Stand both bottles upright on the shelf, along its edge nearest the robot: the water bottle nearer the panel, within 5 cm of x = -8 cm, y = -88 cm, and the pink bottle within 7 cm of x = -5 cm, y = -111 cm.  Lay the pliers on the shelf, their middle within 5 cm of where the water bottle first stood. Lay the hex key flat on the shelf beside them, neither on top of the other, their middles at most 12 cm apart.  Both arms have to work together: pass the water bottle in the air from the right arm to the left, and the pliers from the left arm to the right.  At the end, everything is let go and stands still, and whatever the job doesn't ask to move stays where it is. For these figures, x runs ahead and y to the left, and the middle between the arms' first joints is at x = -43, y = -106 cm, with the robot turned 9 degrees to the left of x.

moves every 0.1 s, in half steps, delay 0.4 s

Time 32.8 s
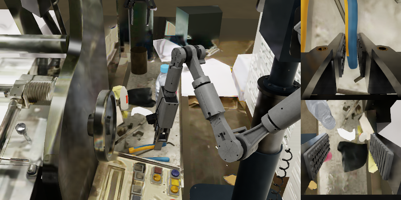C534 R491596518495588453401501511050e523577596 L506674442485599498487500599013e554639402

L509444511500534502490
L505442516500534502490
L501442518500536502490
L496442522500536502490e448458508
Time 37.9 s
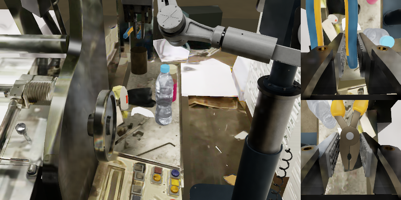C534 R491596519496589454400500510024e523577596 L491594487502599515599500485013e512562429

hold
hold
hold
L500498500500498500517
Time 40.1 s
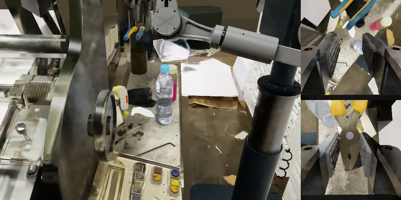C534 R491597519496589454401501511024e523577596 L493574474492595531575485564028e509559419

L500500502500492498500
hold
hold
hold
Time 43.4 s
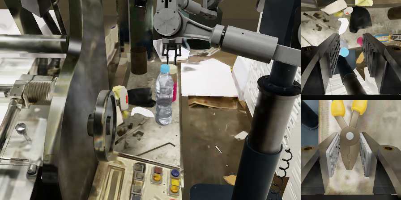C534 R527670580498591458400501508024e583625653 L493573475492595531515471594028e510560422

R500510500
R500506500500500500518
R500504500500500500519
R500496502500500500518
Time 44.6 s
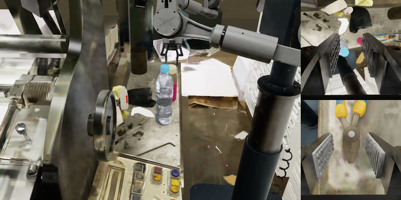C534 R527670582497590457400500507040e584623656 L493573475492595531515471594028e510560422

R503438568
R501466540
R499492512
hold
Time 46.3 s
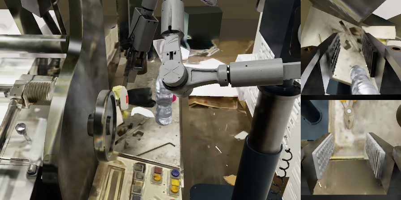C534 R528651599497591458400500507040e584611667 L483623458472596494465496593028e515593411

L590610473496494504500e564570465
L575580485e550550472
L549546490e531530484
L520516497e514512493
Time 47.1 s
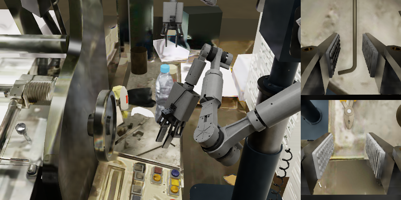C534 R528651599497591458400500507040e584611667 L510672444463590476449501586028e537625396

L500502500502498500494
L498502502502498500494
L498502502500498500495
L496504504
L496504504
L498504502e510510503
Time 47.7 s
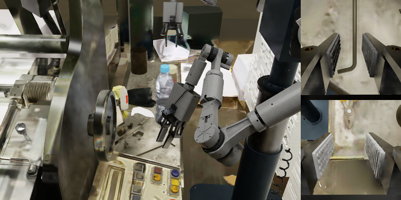C534 R528651599497591458400500507040e584611667 L510672444463590477448501586024e537625396

L498504502e512512505
L500504504
hold
L498504502
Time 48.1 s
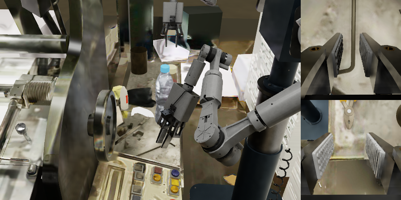C534 R528651599497591458400500507040e584611667 L509673445463590477448500585021e538626397

L500506500
L500506500
L500506500
L500504500
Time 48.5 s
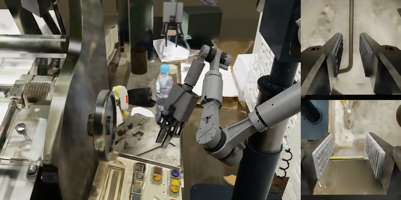C534 R528651599497591458400500507040e584611667 L509673445463590477447500585021e539627397

L500506500e512510501
L500500500
L500500500
hold
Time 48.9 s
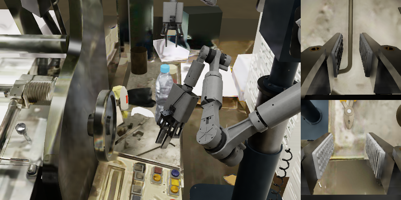C534 R528651599497591458400500507040e584611667 L509674445463590477447500585021e539627397

hold
L500500500500500500479
L500500500500500500479
L500502500500500500488
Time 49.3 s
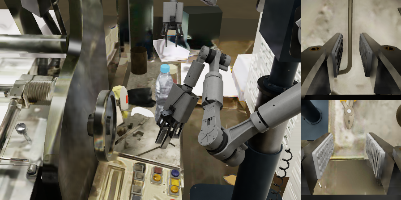C534 R528651599497591458400500507040e584611667 L509674445463590477448500585021e540628398

hold
hold
hold
L498484500
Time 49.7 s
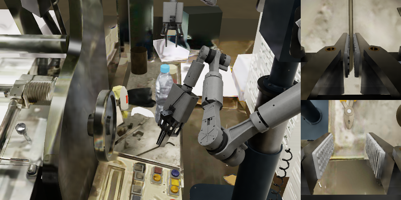C534 R528651599497591458400500507040e584611667 L509674445463590477448500585004e540628398

L500470502
L498456504500504496496
L496448506499508490496
L489426513501512482496
L485408519500516476496
L478396530500518476496
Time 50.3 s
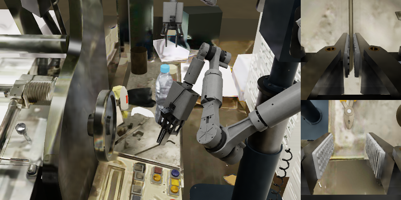C534 R528651599497591458400500507040e584611667 L509671445464590476448502585004e538626399

L475392536500520474496
L469392542500518472496
L467394546500518474496
L466396551500518474496e447378544
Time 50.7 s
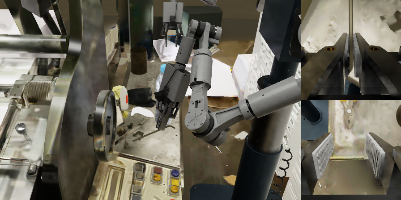C534 R528651599497591458400500507040e584611667 L508655447476595478458510590004e530618406

L462398553500518472496e455366543
L456400551498518474496
L458406555498518474496
L476444534499510486496
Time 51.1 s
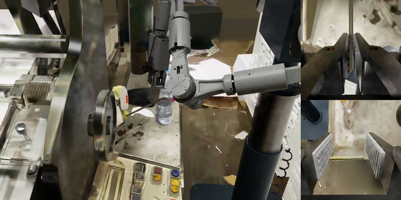C534 R528651599497591458400500507040e584611667 L502633456494598480475518595004e519598419

L495480510
hold
hold
hold
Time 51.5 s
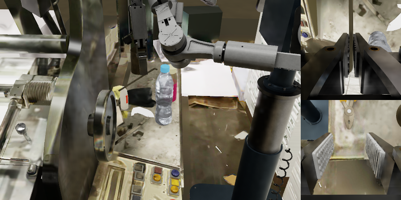C534 R528651599497591458400500507040e584611667 L494615466510597479492522597004e513574429

L498502504e500500500
L497510520504508502496e502500504
L497522540508516501496e502502506
L498532558512524501496e505502510
L499540574514532503496e507502514
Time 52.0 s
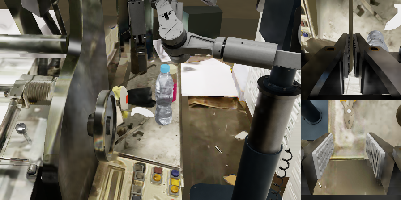C534 R528651599497591458400500507040e584611667 L494614467510597479492522597004e514571430

L500548588516536505496e507502518
L503554600518542505496e510502521
L508558608518546505496e512504523
L512562611519550507496e512504525
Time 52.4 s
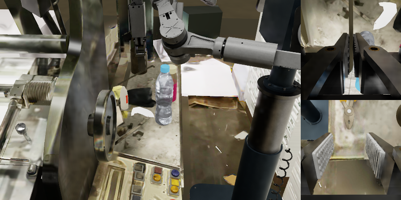C534 R528651599497591458400500507040e584611667 L493619477506599485506515599004e514572432

L516564615521552509496e512504523
L518566615521552511496e514506523
L522566613521554513496e514506525
L528564608519554513496e514506525
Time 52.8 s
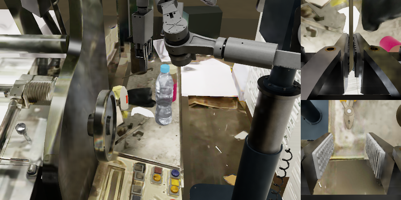C534 R528651599497591458400500507040e584611667 L494631500500600499538501592004e516572436

L529560600519550513496e516508527
L529554592519548515496e514508523
L528550584517546515496e514506521
L525546572515540515496e514506521
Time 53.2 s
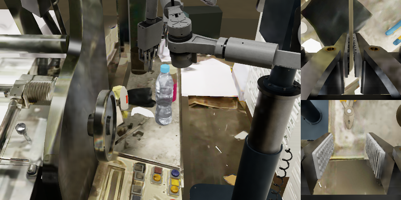C534 R528651599497591458400500507040e584611667 L498644525495598517572492569004e519573441

L525540562513534513496e513506517
L522532551511530511496e511506515
L517524539511524511496e509504511
L514518527507518508496e504502506
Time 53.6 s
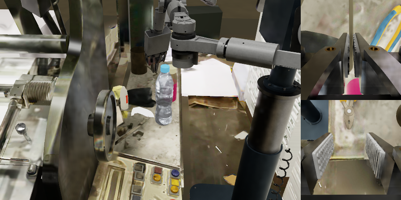C534 R528651599497591458400500507040e584611667 L505655545494594533592493538004e522575446

L507512514502510504496e504502506
L502504506e502502502
hold
hold
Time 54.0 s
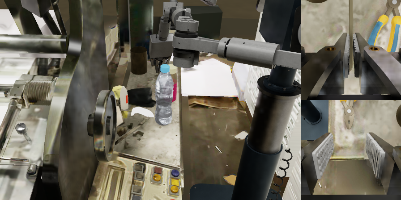C534 R528651599497591458400500507040e584611667 L509661556494590542598499518004e524576449

hold
hold
L500512500
L500524502
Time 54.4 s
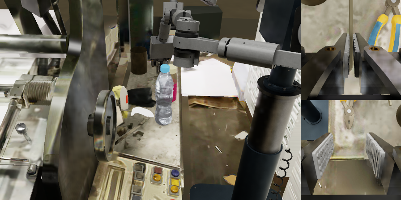C534 R528651599497591458400500507040e584611667 L509662557493590543599500515004e524576450

L500528500
L500526500502502500496
L502526500
L500528498e504502506
L500524498e505496508
L498516498
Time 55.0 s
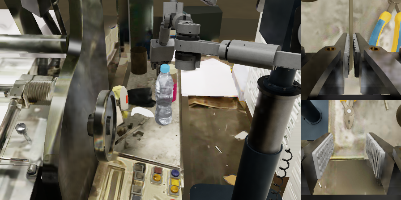C534 R528651599497591458400500507040e584611667 L509666557494590544599500515004e525579450

L500512500
L500512500
L500508500500500500516
L502504500500500500516
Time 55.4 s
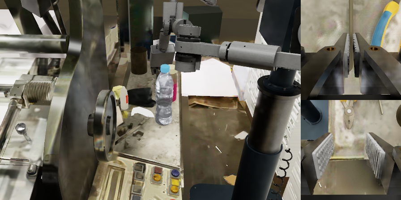C534 R528651599497591458400500507040e584611667 L509672557494590544599500514004e526580450

L502496500500500500515
L500488498500500500505
L500476496e490468499
L500466494e488460495
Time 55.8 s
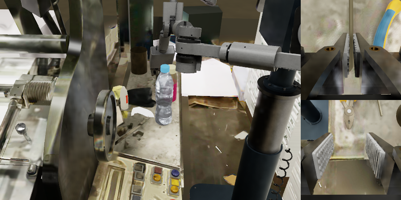C534 R528651599497591458400500507040e584611667 L509673557494590544599500514010e526581451

L495450490
L499440490
L499420488500500502524
L501406484500500502524
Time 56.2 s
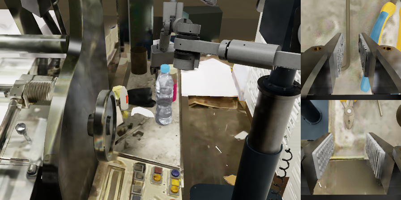C534 R528651599497591458400500507040e584611667 L510670557495589544599499514018e525577450

L497440492500500500518
L498482500
hold
hold
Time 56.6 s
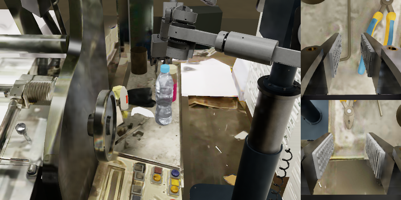C534 R528651599497591458400500507040e584611667 L510657554494590544599500514031e521568447

hold
hold
hold
hold
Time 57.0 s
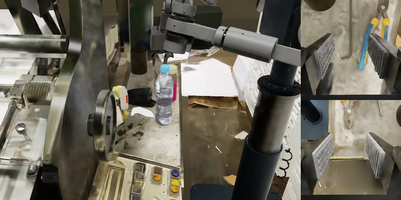C534 R528651599497591458400500507040e584611667 L510651553494590544599500515041e520564445

hold
hold
hold
hold
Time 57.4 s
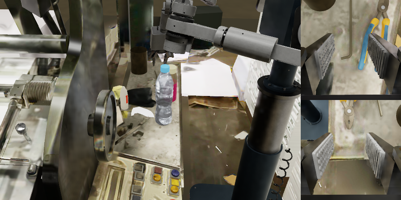C534 R528651599497591458400500507040e584611667 L510651553494590544599500515041e520564445

hold
hold
hold
hold
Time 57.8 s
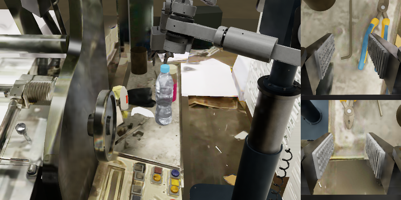C534 R528651599497591458400500507040e584611667 L510651553494590544599500515041e520564445

done
